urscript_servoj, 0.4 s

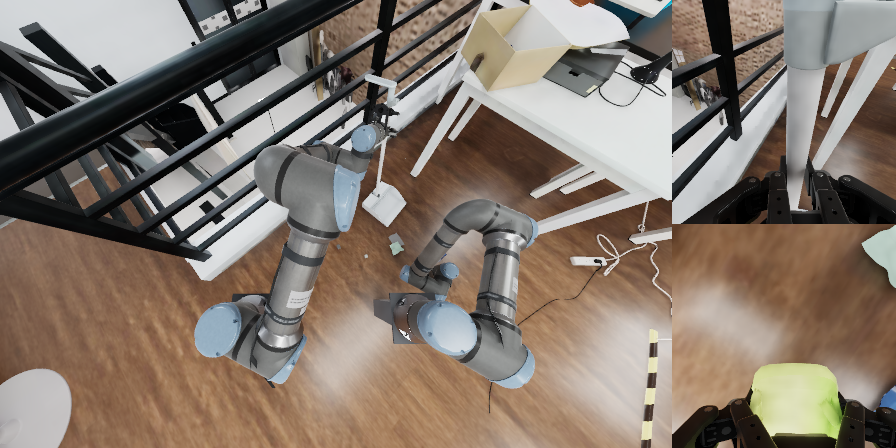R joints -119 -189 -118 38 90 -102, 174 -530 82, 0 0 -100, 95 -30 -1, 72. L joints -113 -147 -78 10 82 -5, 771 -236 626, 70 -45 -56, -46 -88 14, 21. Camera 78 -7 1322, 33 0 -94, -1 -100 0
servoj([-2.0743, -3.3071, -2.0672, 0.6577, 1.5720, -1.7783]) # right
rq_move(47) # right
servoj([-1.9720, -2.5586, -1.3545, 0.1705, 1.4340, -0.0805]) # left
rq_move(195) # left

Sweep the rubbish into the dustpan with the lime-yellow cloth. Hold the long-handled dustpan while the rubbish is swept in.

servoj([-1.9624, -3.2954, -2.0755, 0.6547, 1.5700, -1.4605]) # right
rq_move(77) # right
servoj([-1.9285, -2.5357, -1.3861, 0.1637, 1.2858, 0.0222]) # left
rq_move(254) # left
